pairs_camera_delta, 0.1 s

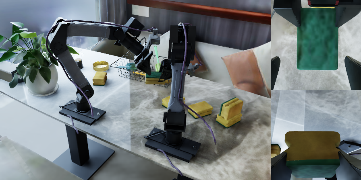R 126 -58 1288, -24 83 50, -2 51 -86, 50. L 66 -107 1268, 76 55 33, 0 52 -85, 87. Camera 757, 0 -85 -52

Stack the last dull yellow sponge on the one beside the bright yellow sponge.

R: position x=+23 y=+2 z=+1 rotation rx=+0.5 ry=-4.4 rz=-3.3 grip=-7 | L: position x=-33 y=-12 z=+22 rotation rx=-0.8 ry=-7.5 rz=-1.4 grip=+1
